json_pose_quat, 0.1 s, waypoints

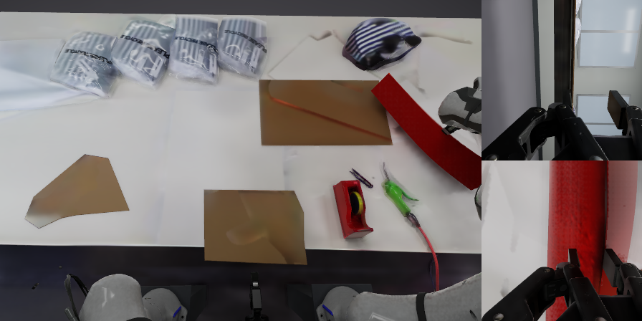R 581 -719 157, 14 -23 -96, -48 83 -27, 33. L 106 -9 17, 100 4 -2, 2 -2 100, 44. Camera 154 35 902, 38 0 -92, -1 -100 0
{"right": {"position": [0.581, -0.719, 0.157], "rotation": [0.039, -0.259, 0.956, -0.132], "gripper": 0.033}, "left": {"position": [0.106, -0.009, 0.017], "rotation": [0.481, 0.501, 0.508, 0.510], "gripper": 0.044}}

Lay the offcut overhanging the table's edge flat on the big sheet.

{"right": {"position": [0.580, -0.721, 0.157], "rotation": [0.036, -0.262, 0.955, -0.134], "gripper": 0.000}, "left": {"position": [0.108, -0.013, 0.002], "rotation": [0.498, 0.501, 0.500, 0.501]}}
